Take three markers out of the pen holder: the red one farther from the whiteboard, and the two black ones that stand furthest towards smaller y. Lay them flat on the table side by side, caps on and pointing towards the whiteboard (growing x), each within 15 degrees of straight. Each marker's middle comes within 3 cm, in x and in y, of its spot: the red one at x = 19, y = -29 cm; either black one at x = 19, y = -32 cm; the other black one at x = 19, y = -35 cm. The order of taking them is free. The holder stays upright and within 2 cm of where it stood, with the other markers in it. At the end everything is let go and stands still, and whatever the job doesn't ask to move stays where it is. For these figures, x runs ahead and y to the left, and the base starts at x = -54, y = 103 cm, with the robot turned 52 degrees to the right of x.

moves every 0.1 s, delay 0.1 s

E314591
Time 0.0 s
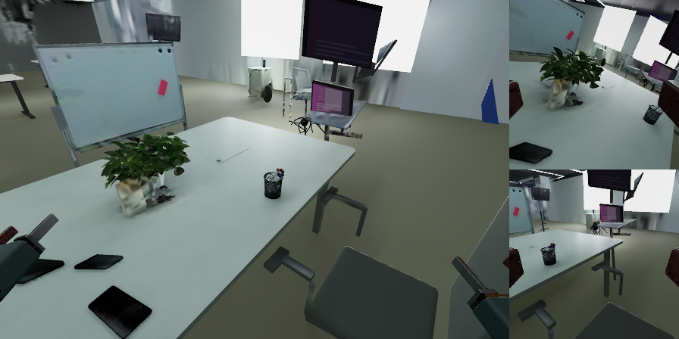C529 R604588328496496600600504504086e610636196 L395580340498497600595468501086e405643226 E496533

E314591
E361543
E431508
E484501
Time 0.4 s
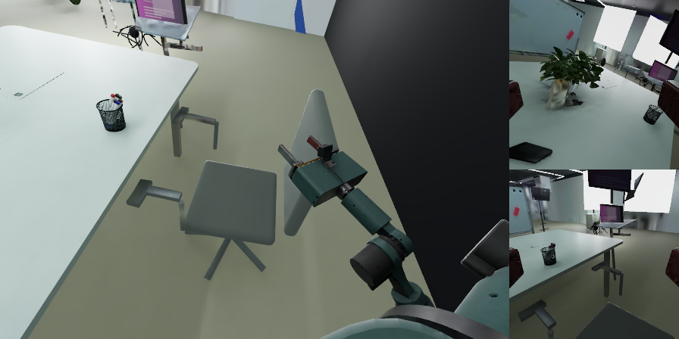C544 R538584365443496582582504557086e613632257 L355576265445498584580468551086e424639173 E466549

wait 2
B505498504
B509497508
B514495511
B517494512
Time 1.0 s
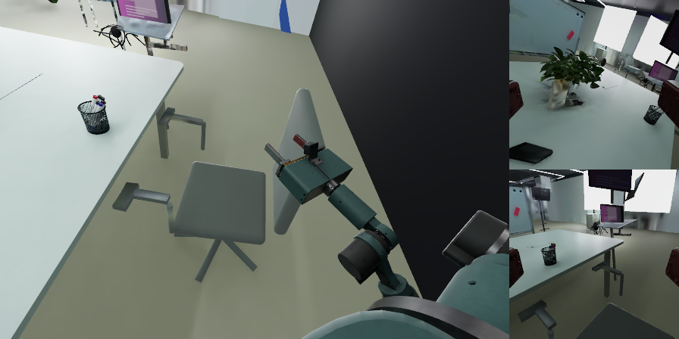C543 R531585367439496579579504561086e612632263 L353576257441498580577468556086e427639170 E463549

B517493513
B517493513
B517493513
B517493513
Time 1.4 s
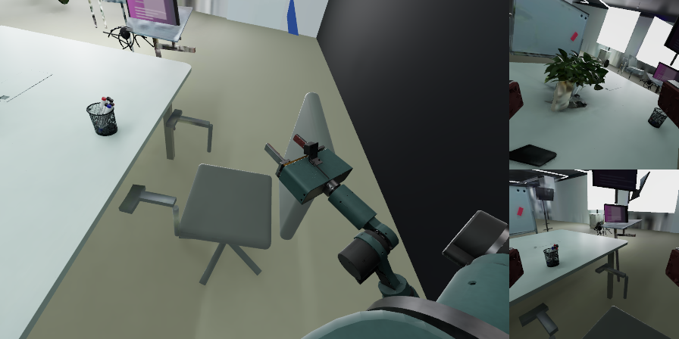C543 R532581368438496579579504562086e614629264 L355573256440498580576468556086e430635169 E463549

B518493514
B518493514
B518493514
B517493514
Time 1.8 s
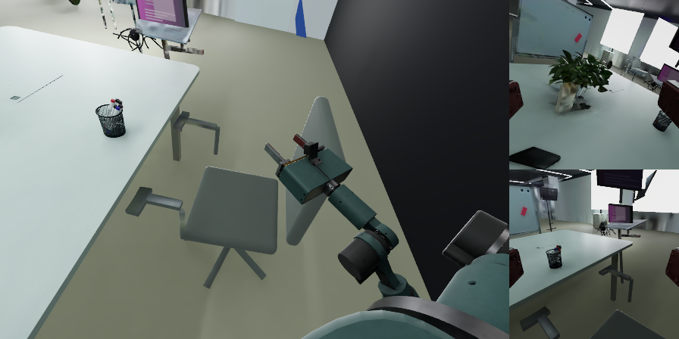C543 R533583365438496579579504562086e615631261 L356575253440498580576468556086e431637166 E463549

B517493514
B517493514
B517493513
B517493513
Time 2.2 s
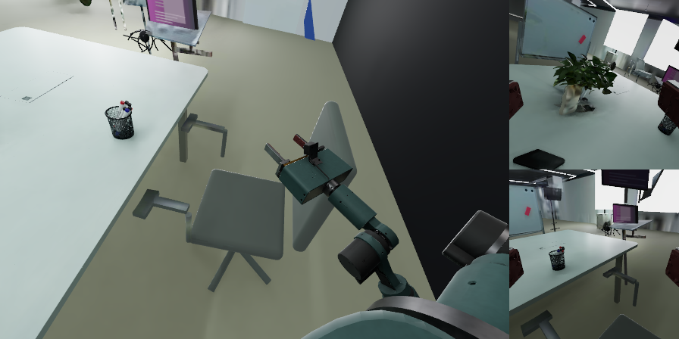C544 R532586366438496578578504562086e615634263 L356578253440498580576468557086e431641167 E463549

B517493513
B517493514
B518493514
B518493514
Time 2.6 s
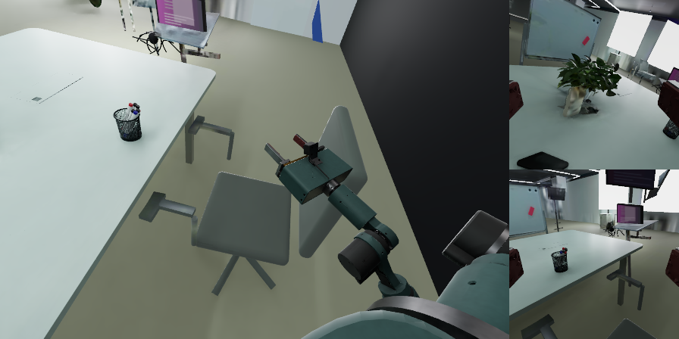C543 R533579372438496578578504563086e616626269 L357571258439498579576468557086e433633172 E463549

B518493514
B517493514
B517493514
B517493514
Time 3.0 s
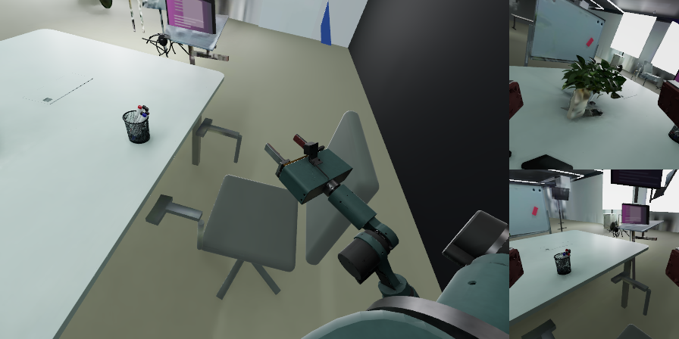C543 R531583368439496579579504562086e613630264 L354575256440498580576468556086e429637169 E463549

B517493514
B517493514
B517493513
B517493513
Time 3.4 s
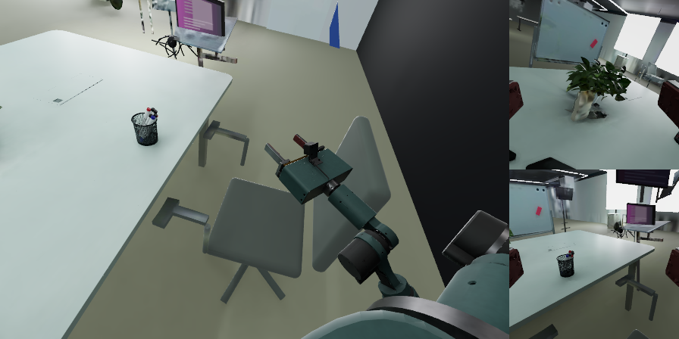C544 R530584367438496578578504562086e613632264 L354576254440498580576468556086e429638168 E463549

B517493513
B517493514
B517493514
B517493514
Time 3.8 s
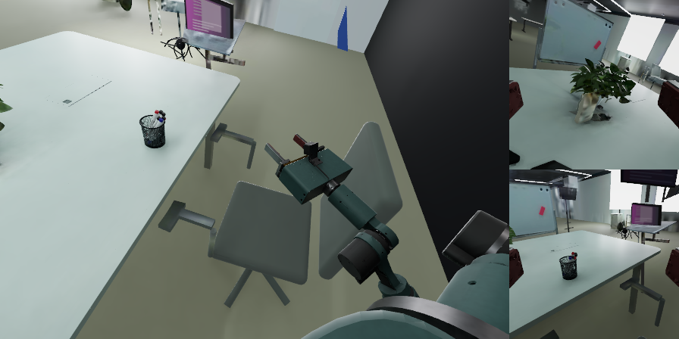C543 R532584367438496579578504562086e614631264 L355575255440498580576468556086e430638169 E463549

B517493514
B517493514
B517493514
B517493513
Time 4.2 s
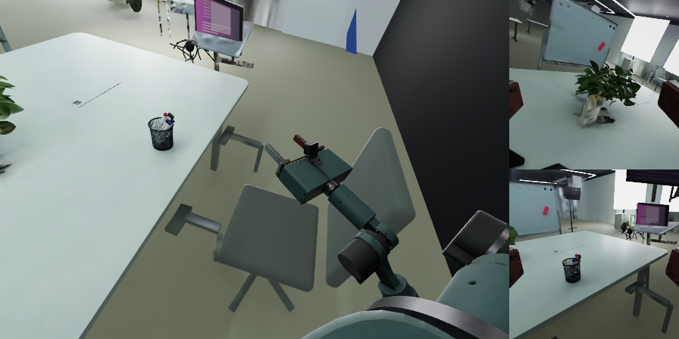C543 R533584370439496579579504561086e615631266 L356576259440498580576468556086e431638172 E463549

B518493513
B518493514
B518493514
B517492514
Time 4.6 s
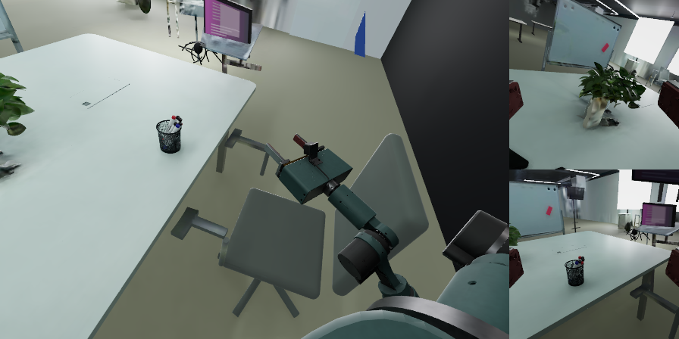C544 R529584367437496578578504563086e612631265 L354576254439498579576468557086e429638168 E463549

B517492514
B517493513
B517493513
B517493514
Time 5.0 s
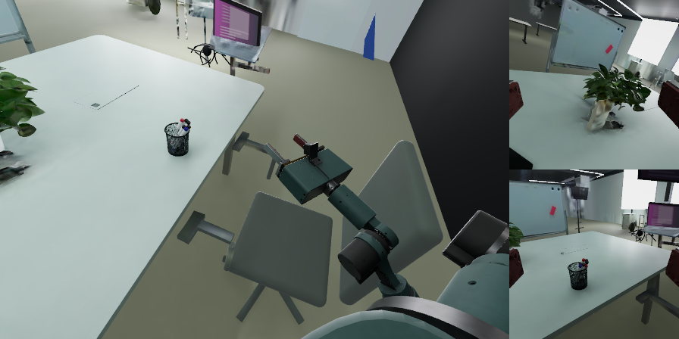C543 R531587365439496579579504561086e613634261 L354579255441498580577468556086e428641167 E463549

B517493514
B517493514
B517493514
B517493514
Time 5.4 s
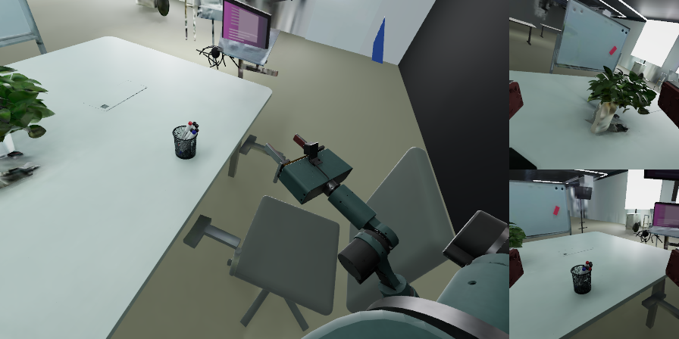C543 R533584366439496579579504561086e613631262 L354575257441498581577468555086e428638169 E463549

B517493514
B517493513
B517493513
B517493514
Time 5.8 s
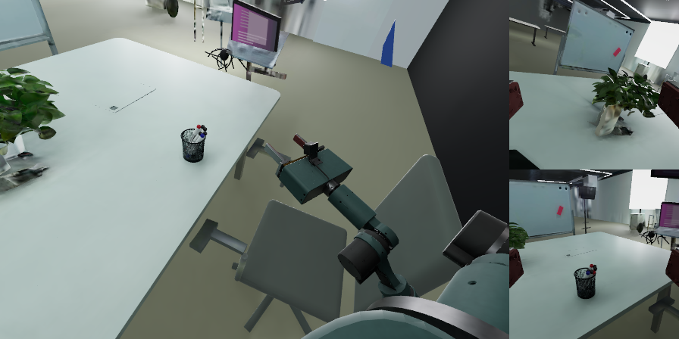C543 R531586368438496578578504562086e613633265 L355577255440498580576468556086e430640169 E463549

B517493514
B517493514
B517493514
B517493514
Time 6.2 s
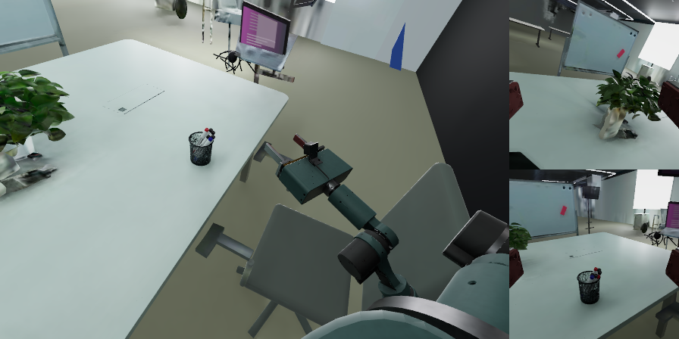C543 R529584367438496578578504562086e612632264 L353576254440498580576468557086e429639168 E463549

B517493514
B517493513
B517493513
B517493513
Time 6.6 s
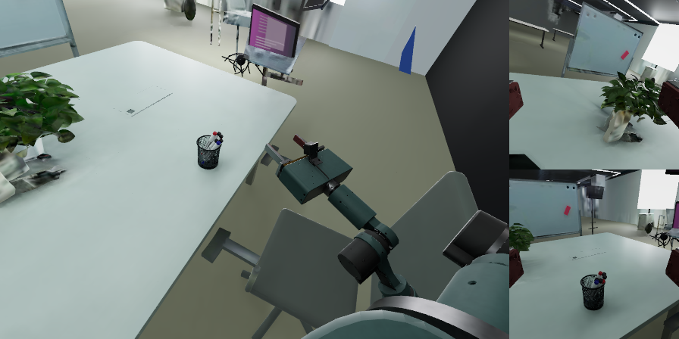C543 R529585367438496579578504562086e611632264 L353577255440498580576468556086e428639168 E463549

B517493514
B517493514
B517493514
B517494514
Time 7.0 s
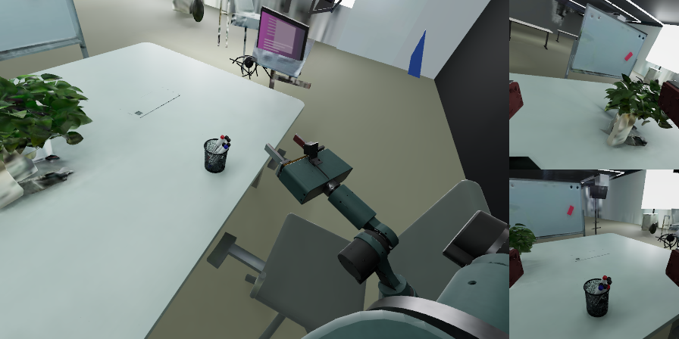C544 R530585367439496579579504561086e611632263 L352577257441498581577468555086e426639169 E463549

B517494514
B517494514
B518494514
B518495514
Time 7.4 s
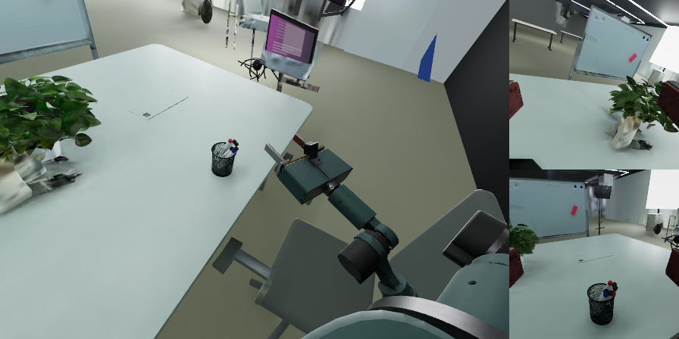C543 R528584371438496579579504562086e610632268 L351576259440498580576468556086e426638173 E463549

B518495514
B518495514
B518495514
B518495514
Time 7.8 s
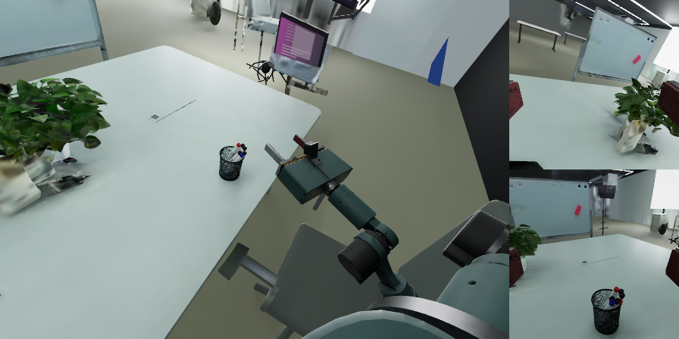C543 R530584368438496578578504562086e613631265 L354576254439498580576468557086e429638168 E463549

B518494513
B518494513
B518494513
B518495514
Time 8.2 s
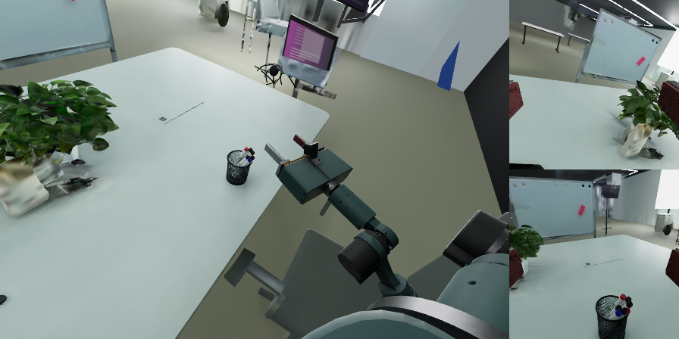C543 R531584367438496578578504562086e613631264 L354576255440498580576468556086e429638168 E463549

B517495514
B517495514
B517495514
B518495514
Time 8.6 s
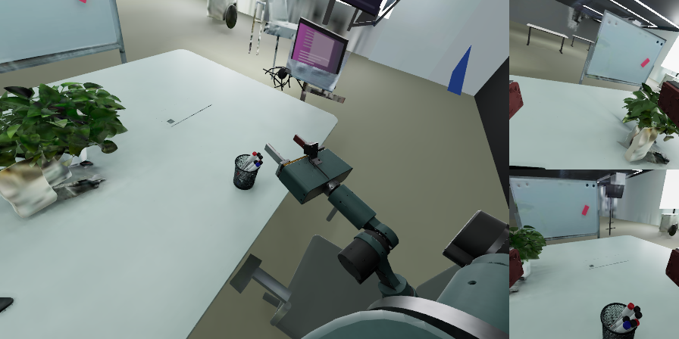C543 R530589371438496578578504562086e612636268 L353580258440498580576468557086e429643171 E463549

B518495514
B518494514
B518494514
B518494513
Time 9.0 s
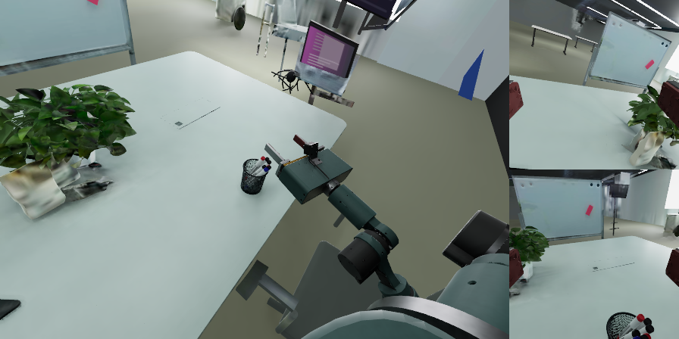C543 R532584367439496579579504561086e613632263 L355576256441498580577468556086e429638169 E463549

B518495513
B518495513
B518495514
B518495514
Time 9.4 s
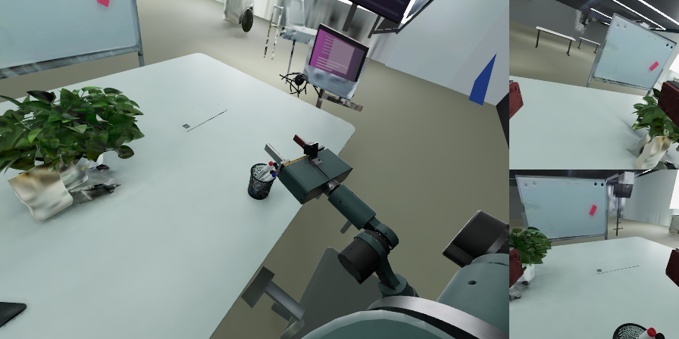C543 R530585366439496579579504561086e612632262 L353577255440498580577468556086e427639168 E463549

B518494514
B518494514
B518494514
B518495514
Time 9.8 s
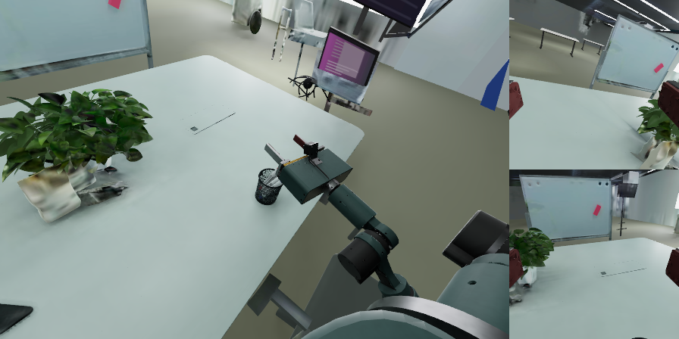C544 R532584365439496579579504561086e613632261 L354576255441498581577468555086e428639168 E463549

B518495513
B518495514
B518494514
B518494514
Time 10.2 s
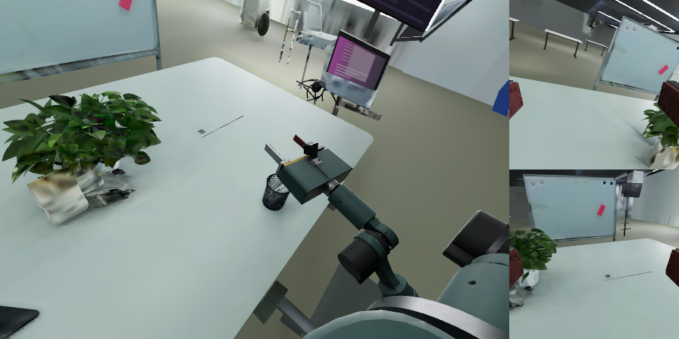C543 R530585369438496579579504562086e612632265 L353576257440498580576468556086e428639170 E463549

B518494514
B517495513
B517495513
B517495514
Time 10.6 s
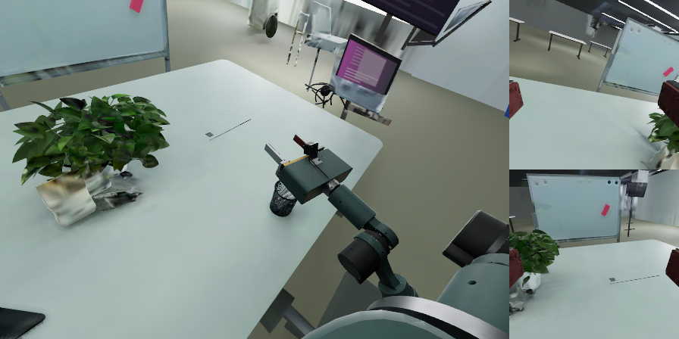C544 R528586366439496579579504561086e609633262 L350578255440498580577468556086e425640168 E463549

B518494514
B518494514
B518494514
B518495514
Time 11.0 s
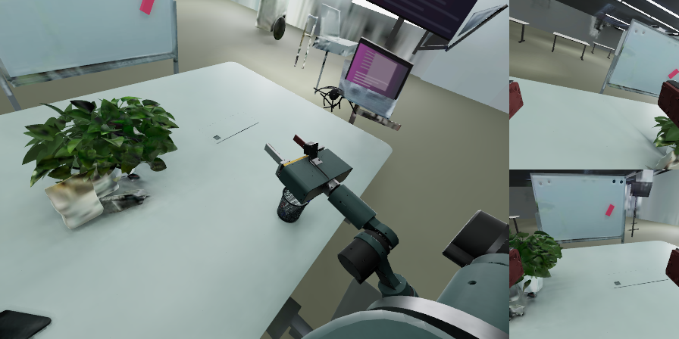C543 R531585363439496579579504561086e612633258 L353577253441498581577468555086e427640165 E463549

B518495513
B518495513
B518494513
B513496510
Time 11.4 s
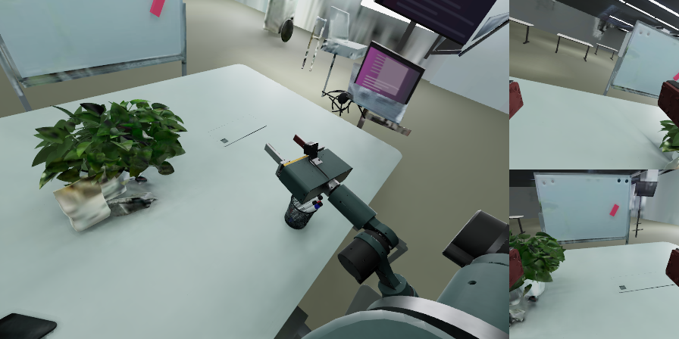C543 R528584369438496578578504563086e612632266 L353576256439498579576468557086e428639170 E463549

B509497506
hold
hold
hold
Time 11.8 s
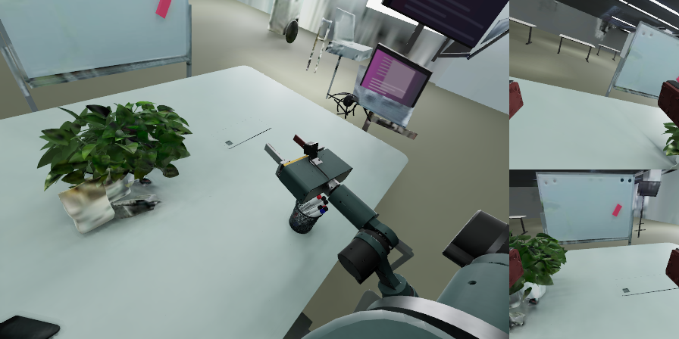C543 R531584368438496579579504562086e613631265 L354576257440498580576468556086e429638170 E463549

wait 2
R502502502499500500500e500500501
R507509508495502500500e501501504
R515517515490504501500e502501507
R523524521486505502500e504501510
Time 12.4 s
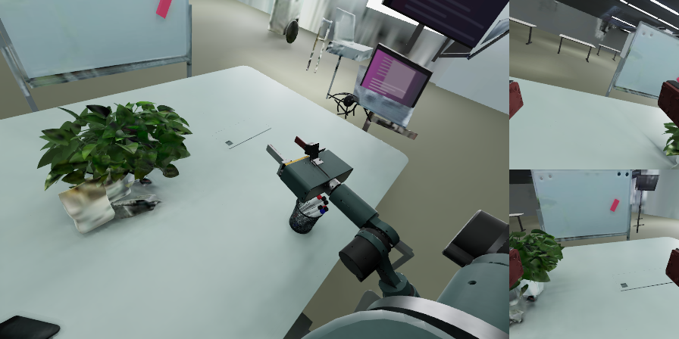C543 R533587371440501580580508560086e613632266 L354576257440498580576468556086e429638170 E463549

R530531524483506502500e505501513
R535535524480507503500e505501515
R539536522477509504500e505502518
R542537518475509505500e505501520
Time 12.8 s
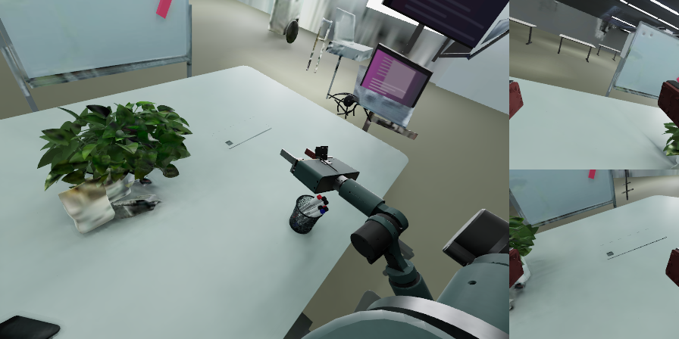C543 R547601381448522583585527546086e615632272 L354576257440498580576468556086e429638170 E463549

R543535511474509507500e506501520
R542531504473509508500e506500521
R539527497474507508500e505500521
R535521490475506509500e505499520
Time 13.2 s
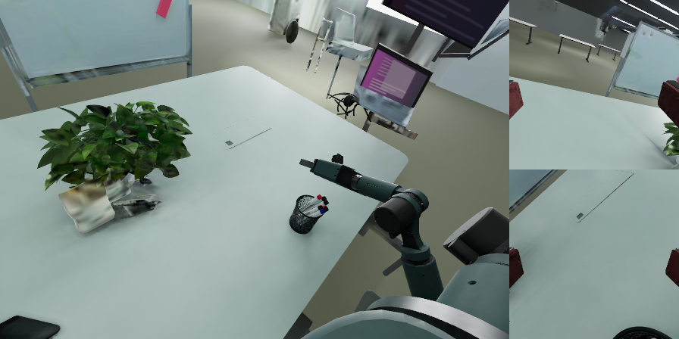C543 R566617385455549574585550519086e617632281 L354576257440498580576468556086e429638170 E463549

R531515484476505510500e505498520
R526510479477503509500e504498520
R522504476479502508500e504498520
R519499474482501508500e503498517
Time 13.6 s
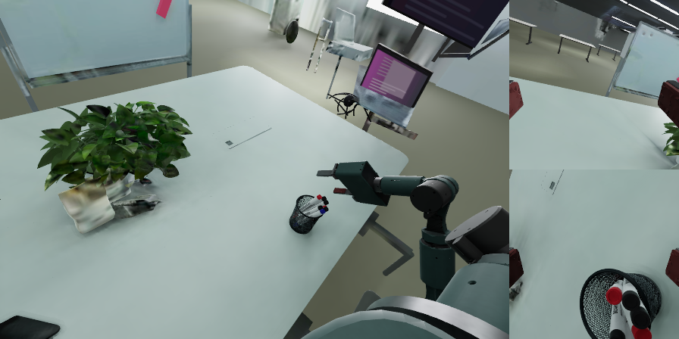C543 R579624377451567555577563492086e619632289 L354576257440498580576468556086e429638170 E463549

R518497473485500507500e502498514
R515495474488499506500e502498513
R512495477490498504500e502498512
R510495481492498503500e502498510
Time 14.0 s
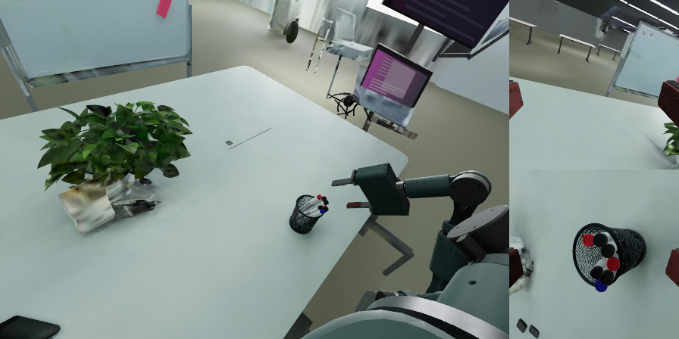C543 R586623365444573539571567478086e620631295 L354576257440498580576468556086e429638170 E463549

R507496487495499502500e501498507
R504498493e500499504
R501499497e500500502
hold
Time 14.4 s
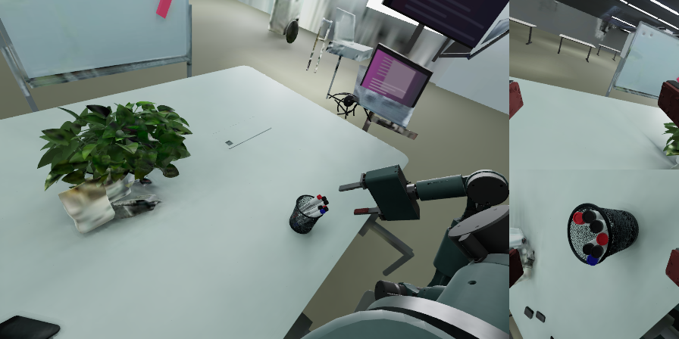C543 R588622360442574534570567474086e621630298 L354576257440498580576468556086e429638170 E463549

hold
hold
hold
R496504502498499500460
R492508504496499499460
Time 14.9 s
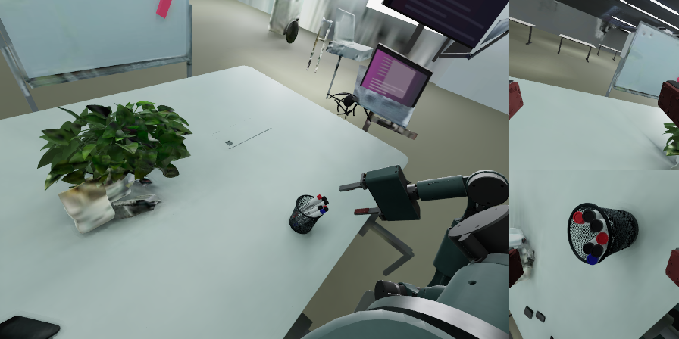C543 R588622360442574533570567474079e621630298 L354576257440498580576468556086e429638170 E463549

R491509505496500498467
R493508504497500498485
R493508503497500499494
R492509503496500499500
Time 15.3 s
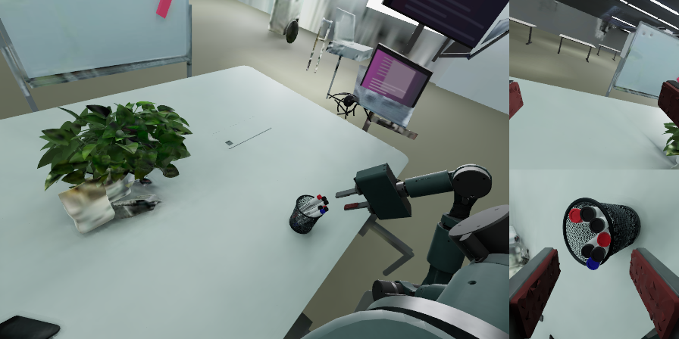C543 R584626362443577529571564471041e620630300 L354576257440498580576468556086e429638170 E463549

R492510503496500498500
R493508503497500499500
R494509503497500499500
R493511503496500498500
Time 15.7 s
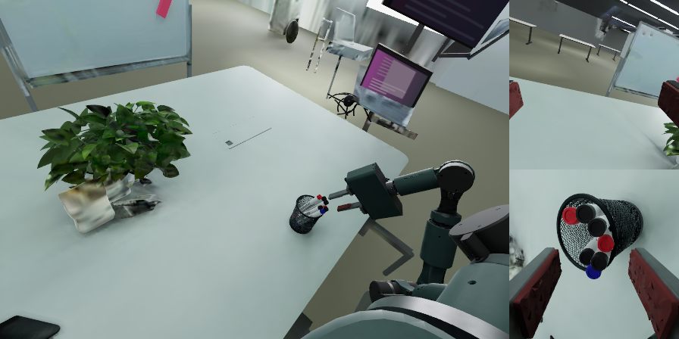C543 R581630363444579525572561468040e618630301 L354576257440498580576468556086e429638170 E463549

R492511503496500498500
R494508502497500499500
R495508502
R494510503
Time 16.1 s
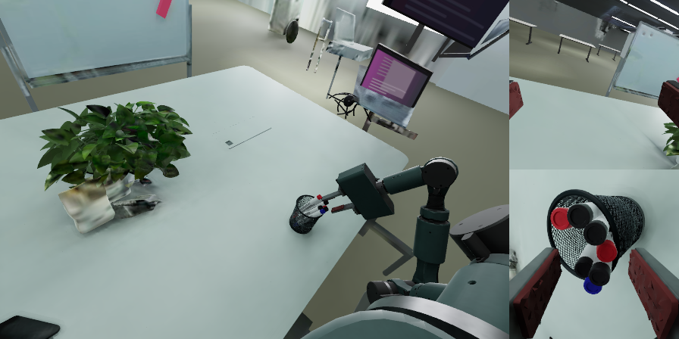C543 R578634364446581521574558465040e616631302 L354576257440498580576468556086e429638170 E463549

R494509502
R495508502
R496506501
R498503500
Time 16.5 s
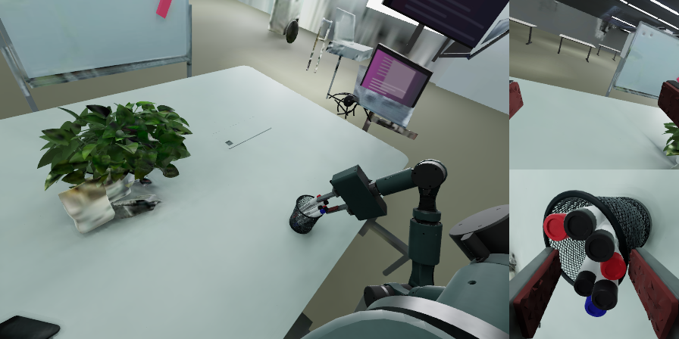C543 R576637365446581521573558465040e615632300 L354576257440498580576468556086e429638170 E463549

R499501501500500500461
R500501501500500500461
R500500500500500500477
R500500500500500500488
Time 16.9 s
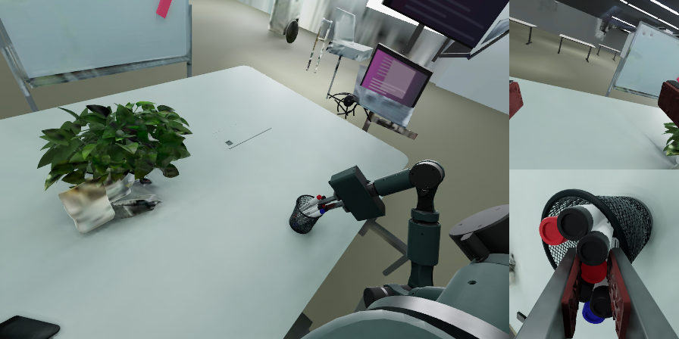C543 R576638365446581521573558465013e614632300 L354576257440498580576468556086e429638170 E463549

R500500500500500500488
R500500500500500500488
R503494499
R506488497
R513474495
